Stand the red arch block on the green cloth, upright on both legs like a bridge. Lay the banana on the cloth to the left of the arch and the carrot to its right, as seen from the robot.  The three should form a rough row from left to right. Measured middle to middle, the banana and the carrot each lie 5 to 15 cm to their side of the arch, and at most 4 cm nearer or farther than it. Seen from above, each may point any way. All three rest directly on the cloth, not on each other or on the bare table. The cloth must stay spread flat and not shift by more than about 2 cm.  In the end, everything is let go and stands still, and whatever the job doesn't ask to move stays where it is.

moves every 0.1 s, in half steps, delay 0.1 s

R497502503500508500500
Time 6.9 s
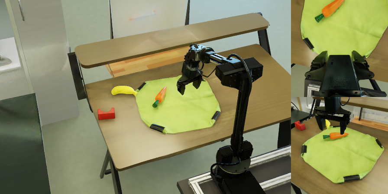C543 R535721497492599507416497447056

R485500507500514500500
R477506513498524501500
R471512519497532500500
R459516526499534498500
R449520529499530498500
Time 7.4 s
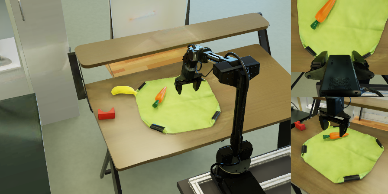C543 R534724500493600505405495470056

R445526530499530498500
R443528531499530498500
R443526531499530498500
R445526530500528497500
R460516517502514499500
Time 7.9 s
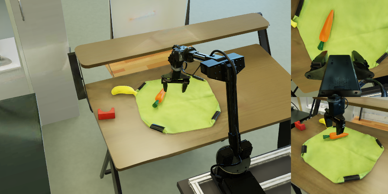C543 R524731508496600505400496504056

R463514512500512500500
R464510516500518500500
R464510516500516497500
R469508510502510499500
R472506507500510500500
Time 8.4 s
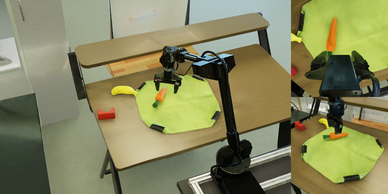C543 R518735512498600503402498521056

R475502508502512499500
R475502508502512499500
R474504506502512499500
R477502506503508500500
R480500504502510499500
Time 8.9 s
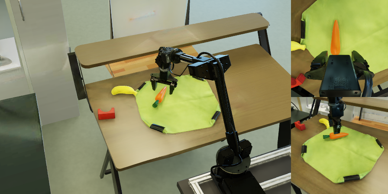C543 R516737514500600503406499534056

R478498505502514499500
R483498504502506499500
R484498500
R486494499
R487494500
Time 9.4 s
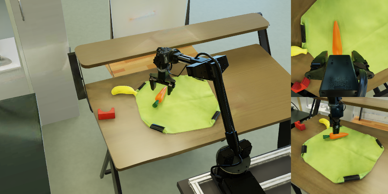C543 R515738515501600502409500542056

R487494500
R487494500
R489496499
R494496499
R497498500
hold
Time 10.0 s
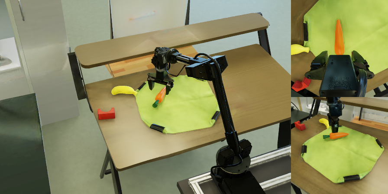C543 R513737515501600503409500541056

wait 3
R500512500
R500524497
R500534497
R500534500503498500500
R502534499
R503528497
R500522497
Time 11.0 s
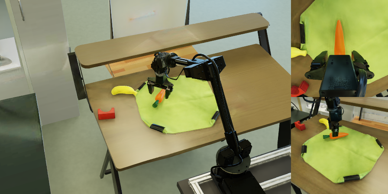C543 R513743515501600504409499540056

R502520499
R502518499
R502520499
R502520499
R500516500
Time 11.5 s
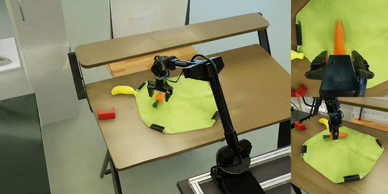C543 R513747515501600504408499540056

R502510499
R500504500
hold
hold
hold
hold
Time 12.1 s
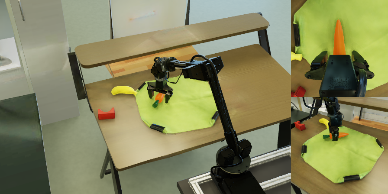C543 R513748514501600504408500540056

hold
hold
hold
R500502500500500500460
R501502502500500500460
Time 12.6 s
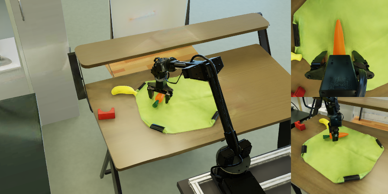C543 R513748514501600504408499540049

R502502499500500500460
R502502499500500500476
R500500500500500500477
R500500500500500500477
R500500500500500500478
R500490500
R500480500
R513466500500496500490
R524454501499490498490
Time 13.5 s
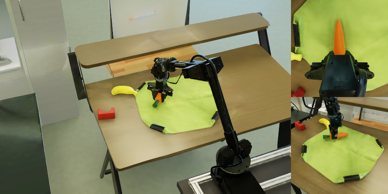C543 R513748514501600504408499540024

R549460503499482498490
R568476504500476500490
R573486507500482500490
R576488510500486500490
R577488512501482502490
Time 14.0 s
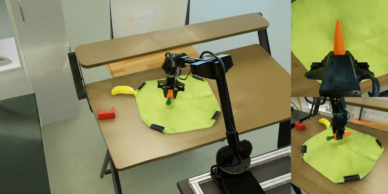C543 R524743513502600501402502520024

R581490511501480502490
R554490510501492502490
R555492507501492502490
R562494506501482502490
R562494506501486502490
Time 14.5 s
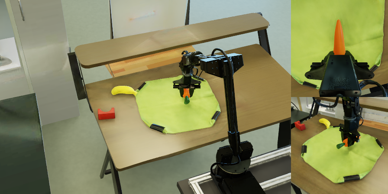C543 R538742513502600501400502501024

R550494508501492502490
R535504505501494502490
R527512504501496502490
R523514502501496502490
R518512503501496502490
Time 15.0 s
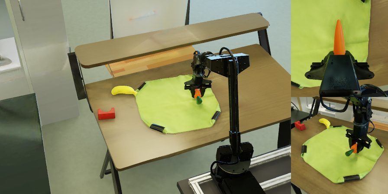C543 R547743514502600502400502491024

R517510502
R513508503
R508510501
R506514501
R504516502
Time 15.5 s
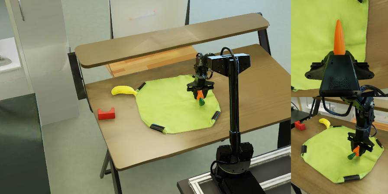C543 R549746515502600503401502490024

R504512499
R506504501
R504500502
R504500502
R504500502
R504500502
R504498502
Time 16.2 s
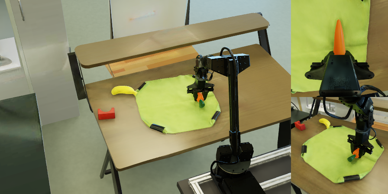C543 R550748514502600502401502490024

hold
hold
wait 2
R498500501500498500534
R500500500498498501534
R500500500500500500526
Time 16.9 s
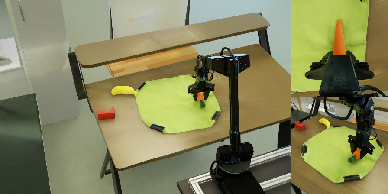C543 R550748514502600502401502489040

R499500498500500500507
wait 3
R500490500
R500480500
R496460501500494503500
R493444501501488504500
R482450507506478508500
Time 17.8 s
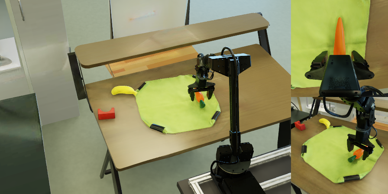C543 R550745514501600501401501486056

R471462509509468514500
R454478507507466515500
R442488509507466512500
R432492509509466511500
R418494511509466511500
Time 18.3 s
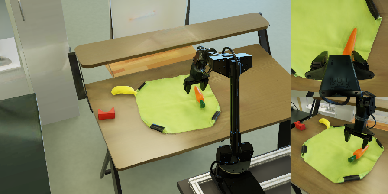C543 R542738516489599506408492461056

R435498507506476508500
R434502505506476508500
R425500510509472508500
R427500509509474508500
R423500507509474508500
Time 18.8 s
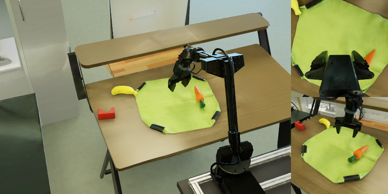C543 R526737519480598509420488441056

R421500508511472507500
R427500509511474507500
R424500505509476508500
R420502506511474507500
R427500506511476507500
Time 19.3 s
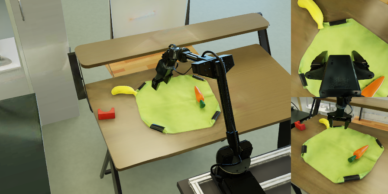C543 R510737522472595512434490425056

R426500504512474508500
R421502505512472508500
R430502503511476507500
R439502501511476507500
R446502500512476505500
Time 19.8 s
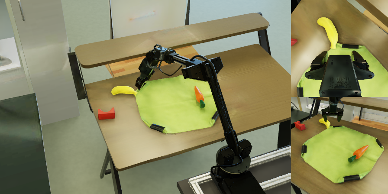C543 R494737525463592514452494412056

R454502501511482504500
R463500499508486504500
R467500498508484504500
R472498500509484505500
R474498500509486505500
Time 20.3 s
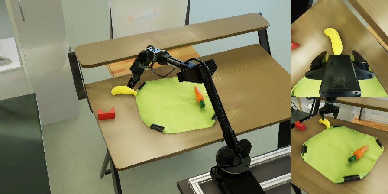C543 R486737526458589516466500406056

R476500499508486504500
R477498498508488504500
R477498498511484507500
R476498499515478509500
R485500497508486504500
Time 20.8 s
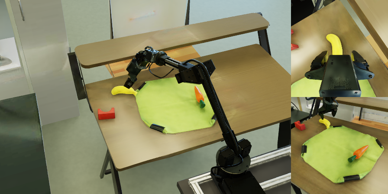C543 R482737527451586518478508403056

R492502496
R493502495
R493498495
R493498495
R492498496
R495498497
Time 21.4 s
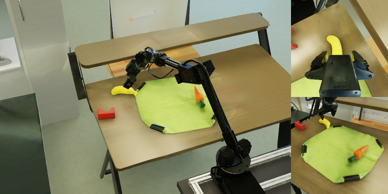C543 R481737527450585518481509402056

R496498498
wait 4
R496508498
R497518497498502501500
R497528497
R499532498
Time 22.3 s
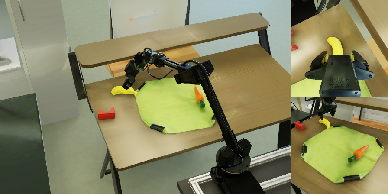C543 R480738527449584518481510402056

R500532497
R500528497
R497524497498500501500
R500518497
R502516499
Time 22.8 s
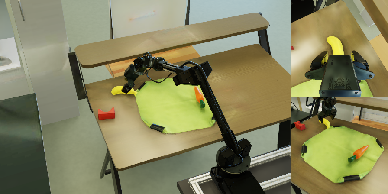C543 R479743527448584518482510402056

R500518497
R500520497
R502518499
R503512497
R503508497
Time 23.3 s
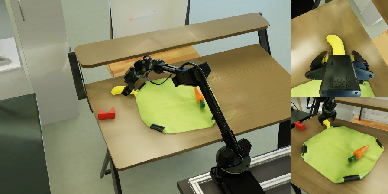C543 R479746527448584518482509402056

R500504497
hold
hold
hold
hold
hold
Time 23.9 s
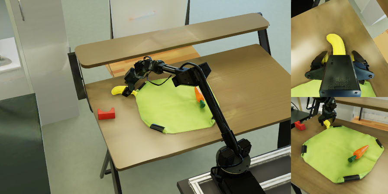C543 R479747526448584518481509402056

hold
R500500500497500500460
R500500500498500501460
R500500500500500500460
R500500500500500500474
R501500502500500500474
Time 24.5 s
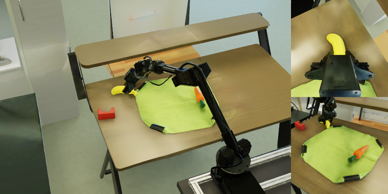C543 R479747526448584517481509402027

R500500500500500500475
R500490500
R500480500
R511466494
R520454486
R539460475497504500490
R557474469497506500490
R557484466498504501490
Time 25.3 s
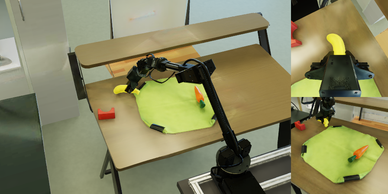C543 R483742520449585515482506402027

R562484472500508503490
R568484472500510503490
R568486470500508503490
R548486483500508503490
R548490483498508501490
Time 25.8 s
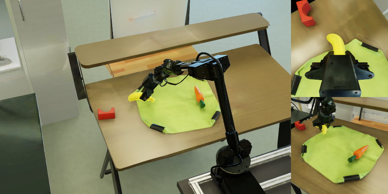C543 R497741510449585513479502402027

R555494478498506501490
R556494477500508500490
R545494486501508502490
R534502490
R526512494
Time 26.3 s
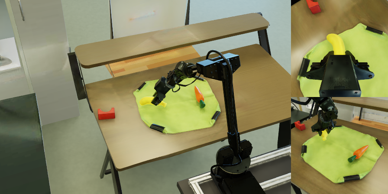C543 R507741504448585513476500403027

R522514498
R517512499500506500490
R517512499
R513508500
R510508502
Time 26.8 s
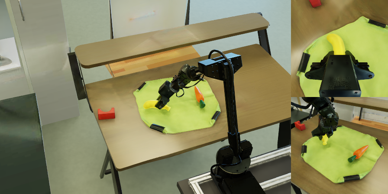C543 R510743502448584514475500403027

R508512504
R508514504
R507514502
R507508502
R507504502
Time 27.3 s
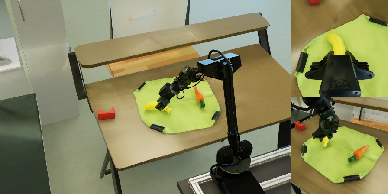C543 R510745502448584514475501403027

R507504502
R505502503
R507502502
R504502502
R504502502
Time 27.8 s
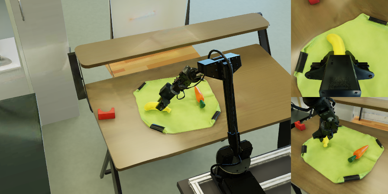C543 R511746502448584515474501403027

hold
hold
hold
hold
R500500500500500500531
R500500500500500500531
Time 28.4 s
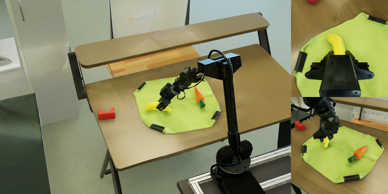C543 R511746503448584515474501404029

R500500500500500500524
R500500500500500500505
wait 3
R500490500
R502480499
R497460497
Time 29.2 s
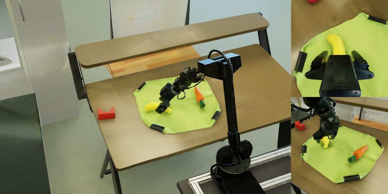C543 R511746503448584515473501404056

R495444497501496502500
R464450491502486506500
R439464488502480509500
R425482484500478510500
R415492479500476510500
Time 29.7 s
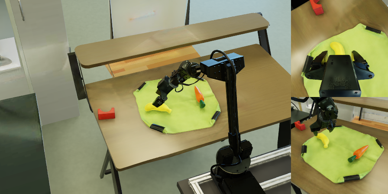C543 R506737502445582514477501403056

R414500475498476510500
R416504476499476511500
R416504476499476511500
R420502475499476511500
R447502479501484507500
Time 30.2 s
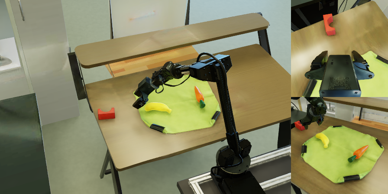C543 R488737500436577504493500400056

R455502480499486506500
R453500484499486506500
R455498486499488506500
R460500483499488506500
R466498484499490506500
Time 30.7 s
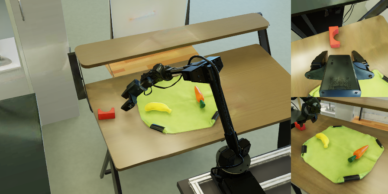C543 R478738498432573500502501400056

R470498486498490504500
R480496488500492503500
R481496490500494503500
R478496489500494503500
R477498491500492503500
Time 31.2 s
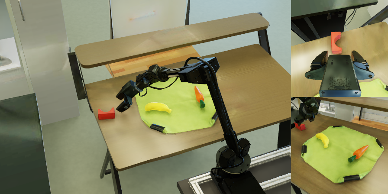C543 R474738497431572497505501400056

R477498488498492504500
R483496488500494503500
R487496490
R490494490
R491494492
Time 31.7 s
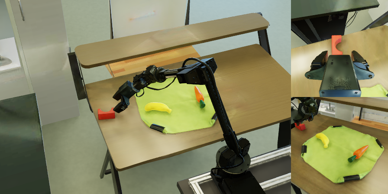C543 R472738496430571496507501400056

R491496492
R491496492
R495498494
R497498497
hold
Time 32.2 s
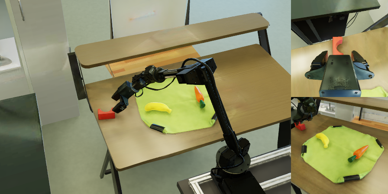C543 R471738495429571495508501400056

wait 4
R497506500498498501500
R495514497
R493522498
R490526498
R490526500501498502500
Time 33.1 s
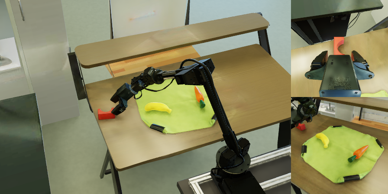C543 R469740494429570493510500401056

R493520501
R496518501
R497510503
R495510504
R494512505
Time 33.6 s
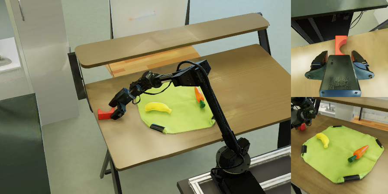C543 R468745493429569491512499401056

R495514504
R497512503
R498506504
R498500504
R499500506
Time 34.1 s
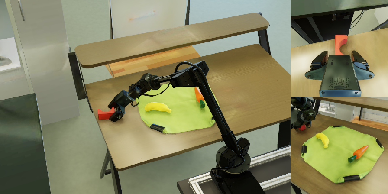C543 R467747493429569490513499401056

R499500506
R499500506
hold
hold
hold
hold
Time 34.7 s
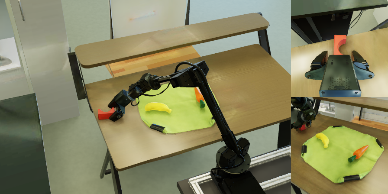C543 R467747494429570492512500401056

R498500501500500500460
R500500500500500500460
R500500500500500500460
R500500500500500500473
R500500500500500500473
